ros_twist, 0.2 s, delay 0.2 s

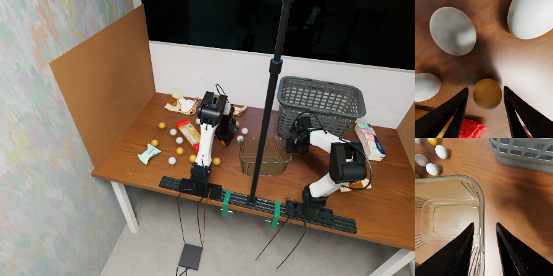R 282 -141 125, 46 24 -86, 26 -96 -12, 35. L 361 206 25, 12 -1 -99, -60 -80 -7, 55. Camera -691 41 1022, 71 18 -68, 25 -97 0

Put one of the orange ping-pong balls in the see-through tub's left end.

right_twist: {linear: {x: 0.000, y: -0.002, z: 0.001}, angular: {x: -0.01, y: 0.01, z: -0.01}}
right_gripper: {position: 0.012}
left_twist: {linear: {x: 0.000, y: -0.004, z: 0.000}, angular: {x: -0.01, y: -0.01, z: -0.01}}
left_gripper: {position: 0.032}
